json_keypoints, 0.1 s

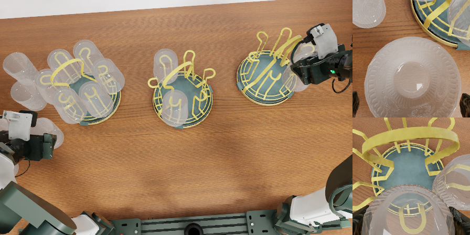R 399 -324 203, 54 26 -80, 41 -91 -2, 68. L 273 429 94, 56 -9 -82, -15 -99 1, 93. Camera 15 32 903, 34 0 -94, -6 -100 -2
{"right": {"points": [333.8, -355.1, 299.0, 380.7, -283.6, 203.9, 416.4, -364.2, 201.8]}, "left": {"points": [205.5, 439.4, 192.9, 264.3, 373.1, 94.4, 281.0, 484.5, 93.7]}}

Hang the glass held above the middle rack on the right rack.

{"right": {"points": [335.8, -356.1, 278.8, 389.5, -304.5, 181.8, 408.4, -347.9, 180.7]}, "left": {"points": [214.5, 437.2, 185.8, 273.6, 370.4, 87.5, 291.2, 482.5, 87.4]}}
